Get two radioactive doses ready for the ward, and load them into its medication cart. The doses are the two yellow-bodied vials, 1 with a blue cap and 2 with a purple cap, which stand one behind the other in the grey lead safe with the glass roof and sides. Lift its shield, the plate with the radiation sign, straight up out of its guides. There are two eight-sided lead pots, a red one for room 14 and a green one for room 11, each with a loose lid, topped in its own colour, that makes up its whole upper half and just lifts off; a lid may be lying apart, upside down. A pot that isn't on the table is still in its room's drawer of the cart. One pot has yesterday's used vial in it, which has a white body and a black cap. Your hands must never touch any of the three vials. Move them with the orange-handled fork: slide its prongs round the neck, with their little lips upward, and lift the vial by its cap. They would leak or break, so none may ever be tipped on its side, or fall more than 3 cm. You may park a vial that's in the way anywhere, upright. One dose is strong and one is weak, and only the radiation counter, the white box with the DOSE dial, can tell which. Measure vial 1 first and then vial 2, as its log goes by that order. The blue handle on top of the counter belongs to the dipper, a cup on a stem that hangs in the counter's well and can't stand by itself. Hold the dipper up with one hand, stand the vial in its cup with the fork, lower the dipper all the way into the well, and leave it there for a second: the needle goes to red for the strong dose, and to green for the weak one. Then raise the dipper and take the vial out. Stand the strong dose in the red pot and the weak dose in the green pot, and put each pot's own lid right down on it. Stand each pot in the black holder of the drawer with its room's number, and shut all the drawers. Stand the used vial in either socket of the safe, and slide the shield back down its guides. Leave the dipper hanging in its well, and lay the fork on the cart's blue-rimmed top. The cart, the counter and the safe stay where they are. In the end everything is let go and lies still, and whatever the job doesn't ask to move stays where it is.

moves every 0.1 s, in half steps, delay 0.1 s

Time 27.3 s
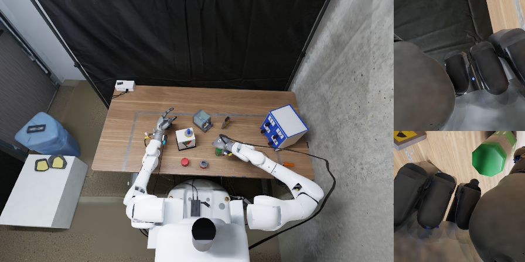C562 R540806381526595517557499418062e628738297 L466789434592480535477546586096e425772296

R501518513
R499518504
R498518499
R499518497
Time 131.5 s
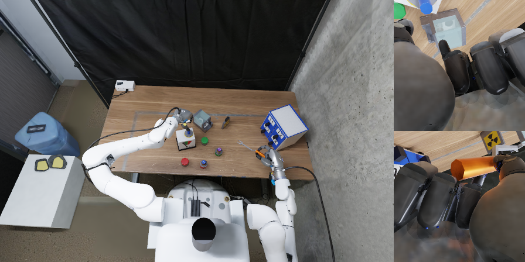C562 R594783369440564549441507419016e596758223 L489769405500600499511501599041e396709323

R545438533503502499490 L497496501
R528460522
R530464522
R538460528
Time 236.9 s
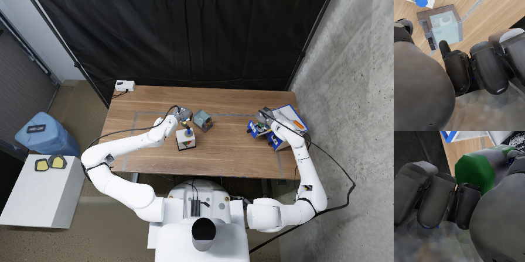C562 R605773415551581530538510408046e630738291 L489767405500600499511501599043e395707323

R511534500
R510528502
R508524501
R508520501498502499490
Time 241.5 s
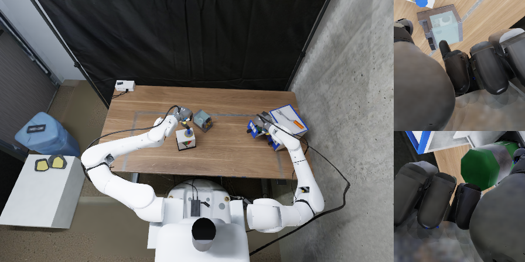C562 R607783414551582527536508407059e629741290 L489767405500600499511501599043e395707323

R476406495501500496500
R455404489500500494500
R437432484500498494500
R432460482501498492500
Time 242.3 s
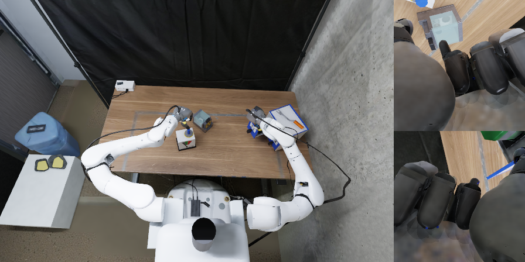C562 R591766409557578526536504407059e628739296 L489767405500600499511501599043e395707323

R452562481496498499500e493516495
R459564484497498497500e493514495
R465562484495498496500
R475542488
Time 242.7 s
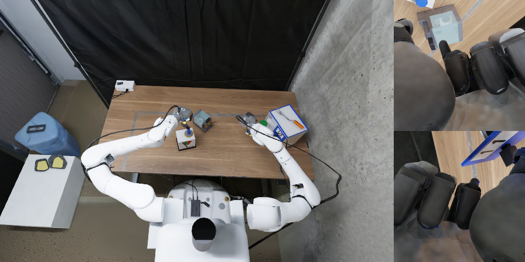C562 R583777406558577525537502407059e626743296 L489767405500600499511501599043e395707323

R480532490
R485530494
R483532493498500499500
R486528492
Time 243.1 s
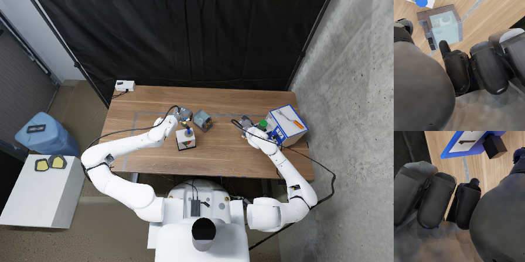C562 R580783405559577524537501407059e624746295 L489767405500600499511501599043e395707323

R489520496e502498501
R491516496e502496501
R494514498
R496512499501500498500
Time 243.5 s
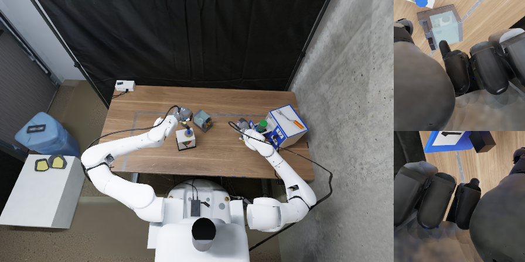C562 R577788403559577524537500407059e624747295 L489767405500600499511501599043e395707323

R494514498
R493512497
R494508498
hold
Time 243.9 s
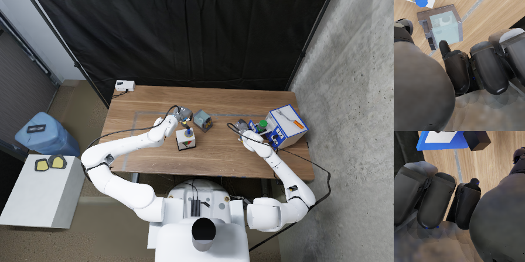C562 R576791403560577524537500407059e623748295 L489767405500600499511501599043e395707323

hold
hold
hold
R500498500500500500460
R500498500501500498460
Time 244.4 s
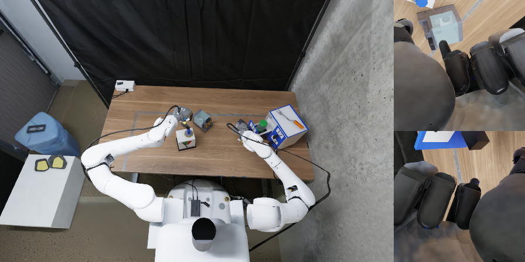C562 R576791403559577524537500407048e623748295 L489767405500600499511501599043e395707323

R502498501501500498464
R500500500500500500483
hold
hold
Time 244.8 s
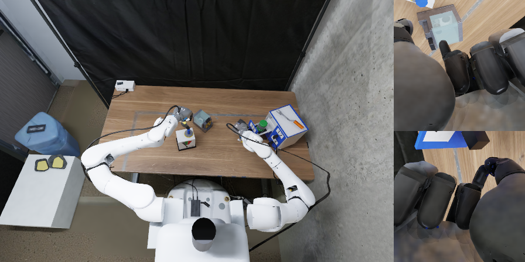C562 R576791403560576524537500407000e623748295 L489767405500600499511501599043e395707323

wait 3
R511498504
R520498508
R532500511
R535502509
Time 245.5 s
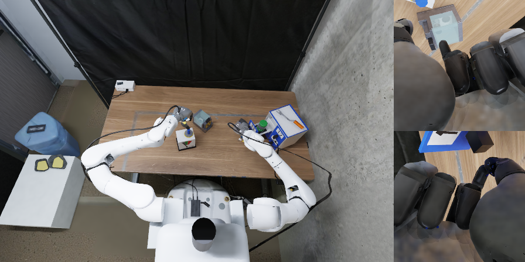C562 R578790404559577524538501407000e624747294 L489767405500600499511501599043e395707323

R552502516
R564502523
R579502529
R579502529
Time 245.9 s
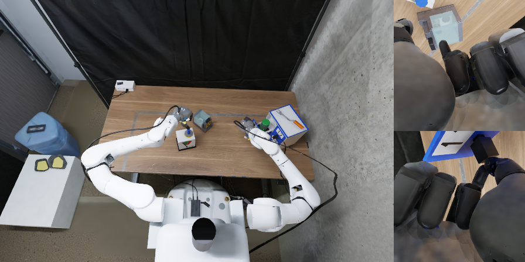C562 R587791408559577525538501408000e626743294 L489767405500600499511501599043e395707323

R557502518
R554500517
R551500518
R557498520
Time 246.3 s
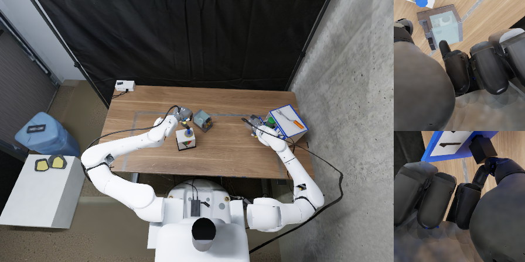C562 R596791411559577525538500408000e628740293 L489767405500600499511501599043e395707323

R536498512
R529498509
R526500510
R531500510
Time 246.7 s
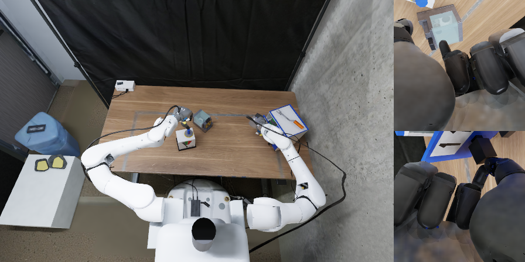C562 R603791414559577524538500407000e629738294 L489767405500600499511501599043e395707323

R527498508
R523500507
R521500506
R519500507
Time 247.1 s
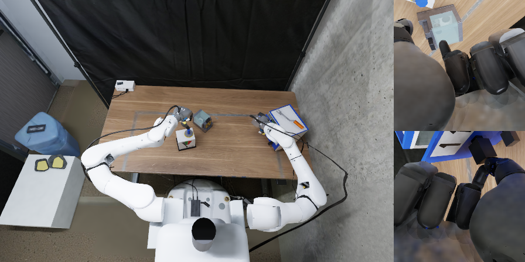C562 R607791416559577524538500407000e630737294 L489767405500600499511501599043e395707323

R519500507
R517500505
R512500503
R506500500
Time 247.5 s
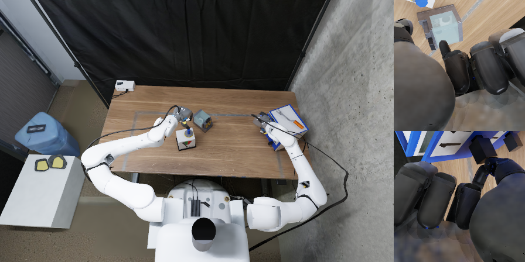C562 R610791417559577524537500407000e630736295 L489767405500600499511501599043e395707323

R504500500
R504500500
R504500500
R504500500
hold
R507500503
R513500505
R511500504
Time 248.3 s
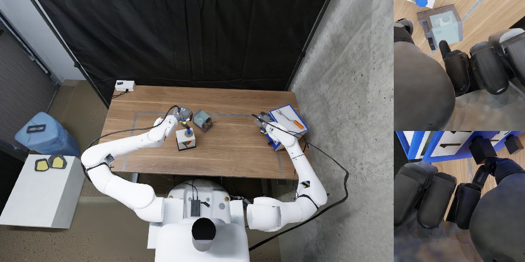C562 R611791417560577524537500407000e630736295 L489767405500600499511501599043e395707323

R511500504
R513500505
R513500505
R500500500500500500500
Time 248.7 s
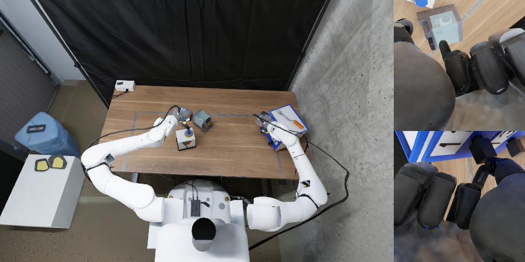C562 R612791418559577525538500408000e630736295 L489767405500600499511501599043e395707323

hold
hold
hold
hold
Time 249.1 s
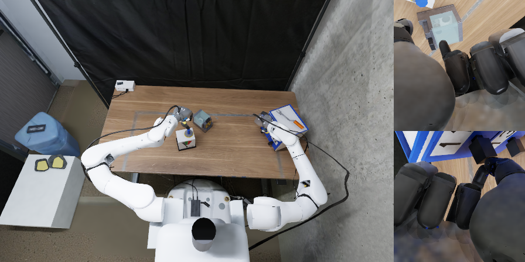C562 R612791418559577525538500408000e630736295 L489767405500600499511501599043e395707323

R480500492500500500540
R461500485500500500540
R451502483499498502535
R453504484499496502514
R462502487499498502506
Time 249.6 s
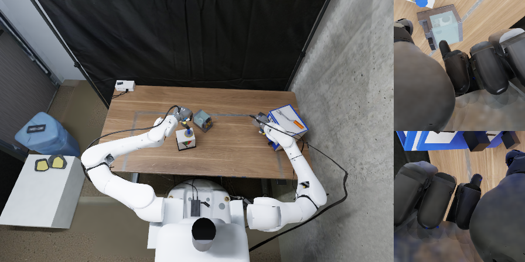C562 R607791416560576524538499407044e630737295 L489767405500600499511501599043e395707323

R468502489
R471502491
R473504492
R475502492
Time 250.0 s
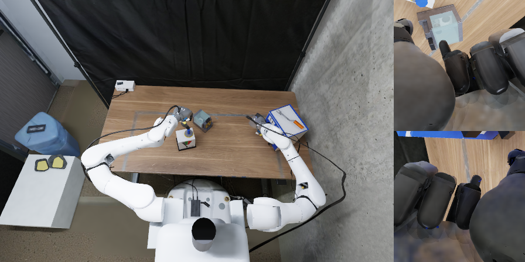C562 R603791414560576524538499407047e629738294 L489767405500600499511501599043e395707323

R477502493
R477502493
R481504495
R486504497
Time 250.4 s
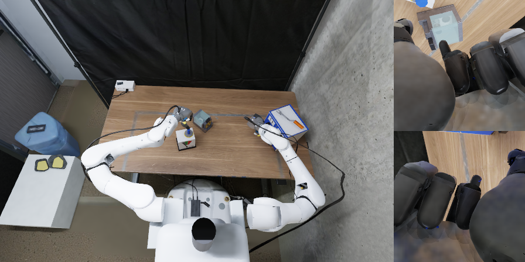C562 R600790413560576524538500407047e629739294 L489767405500600499511501599043e395707323

R490504498
R492502499
R492502499
R494502500
R494500498
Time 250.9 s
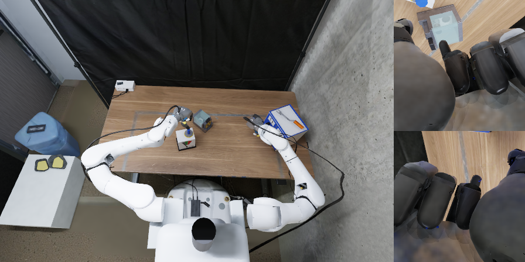C562 R599791412560577524538499407047e629739294 L489767405500600499511501599043e395707323

R496500499
hold
hold
hold
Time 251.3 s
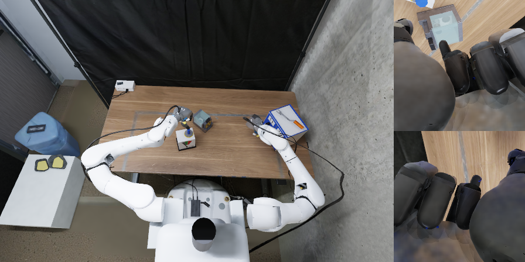C562 R598791412559577524538499408047e629739294 L489767405500600499511501599043e395707323

hold
hold
hold
hold
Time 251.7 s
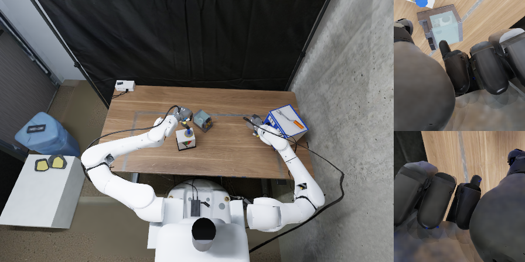C562 R598791412559577524538499408047e629739294 L489767405500600499511501599043e395707323

hold
hold
hold
hold
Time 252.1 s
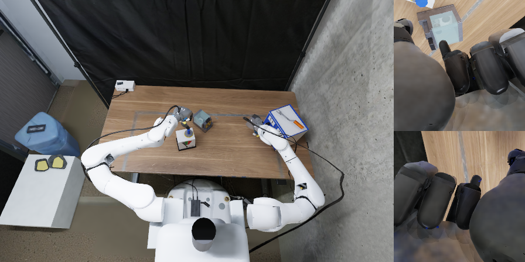C562 R598791412559577524538500408047e629739294 L489767405500600499511501599043e395707323

hold
hold
hold
hold
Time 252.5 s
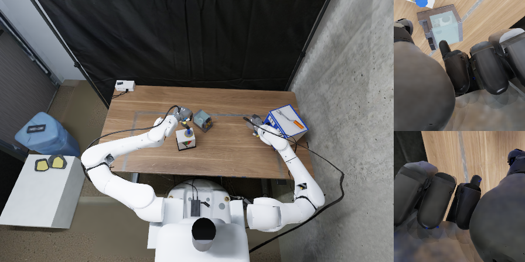C562 R598791412559577524538500408047e629739294 L489767405500600499511501599043e395707323

done
